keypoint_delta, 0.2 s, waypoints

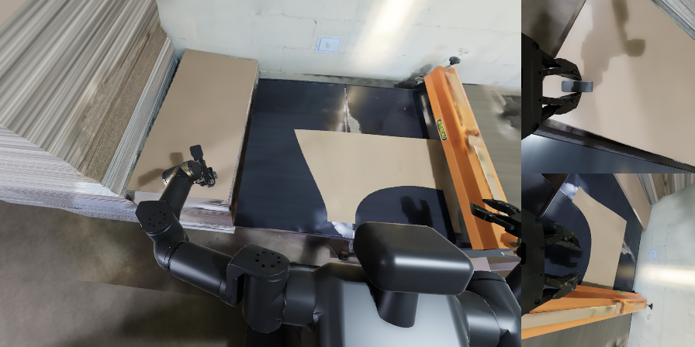R 810 795 260, -19 66 73, 97 0 25, 54. L -262 1023 463, -11 94 32, 95 0 31, 31. Camera 1054, 0 90 43, 100 0 0

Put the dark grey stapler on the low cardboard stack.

R500500500496500499504500501 L501502501480498496520499509
